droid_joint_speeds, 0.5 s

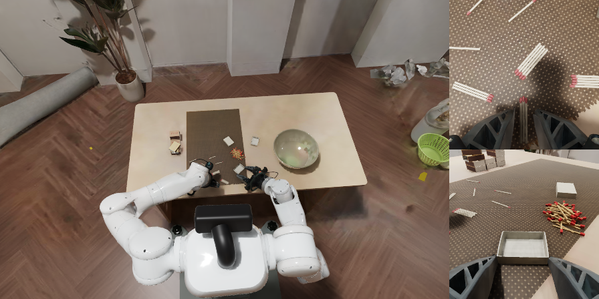R joints -97 -67 80 -93 6 15 34, 453 -98 9, 63 62 -47, 70 -72 0, 49. L joints 42 -49 -11 -103 -103 45 51, 403 70 13, 30 -17 -94, -48 -88 0, 18. Camera -118 -1 1262, 49 -1 -87, -3 -100 -1

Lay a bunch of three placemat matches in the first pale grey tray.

[0.00, 0.00, 0.00, 0.00, 0.00, 0.00, 0.00, 0.45, 0.00, 0.00, 0.01, 0.00, 0.00, -0.01, 0.00, 1.00]
